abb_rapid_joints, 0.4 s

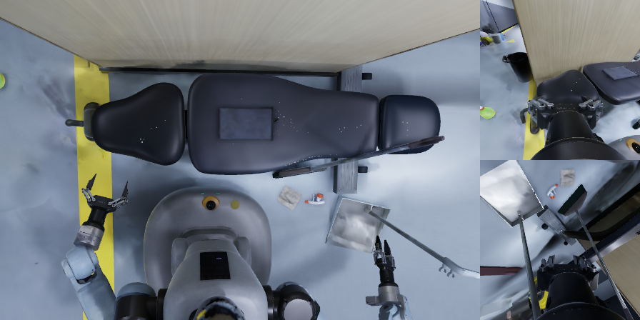R joints -152 52 69 83 -85 -3 43, 29 -665 27, 76 -12 -64, 47 77 43, 55. L joints 108 -79 -73 -136 -16 34 42, 296 334 122, 78 -21 -59, -25 -97 1, 104. Camera 511 45 1506, -11 -10 -99, 1 -99 10
T_ROB_R: MoveAbsJ [-151.6,52.3,68.9,83.0,-85.3,-3.1,43.1], vmax, fine, tool0;
T_ROB_R: g_MoveTo 55.3;
T_ROB_L: MoveAbsJ [108.4,-79.2,-73.0,-135.8,-15.9,34.0,41.9], vmax, fine, tool0;
T_ROB_L: g_MoveTo 103.6;

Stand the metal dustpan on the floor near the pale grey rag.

T_ROB_R: MoveAbsJ [-152.1,41.5,71.4,60.1,-98.8,-14.2,57.7], vmax, fine, tool0;
T_ROB_R: g_MoveTo 54.9;
